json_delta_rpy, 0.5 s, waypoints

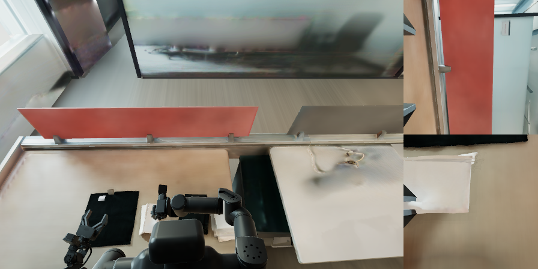R 305 162 86, 1 25 -97, 0 -97 -25, 9. L 295 442 213, 97 -25 1, -25 -97 0, 82. Camera -54 -57 1277, 63 -3 -78, -3 -100 2

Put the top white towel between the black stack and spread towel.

{"right": {"position": {"x": -0.6, "y": -43.4, "z": -49.2}, "rotation": {"roll": -8.7, "pitch": 0.0, "yaw": -0.1}, "grip": 0.00}, "left": {"position": {"x": 0.0, "y": 0.0, "z": 0.1}, "rotation": {"roll": 0.0, "pitch": 0.0, "yaw": -0.1}, "grip": 0.76}}
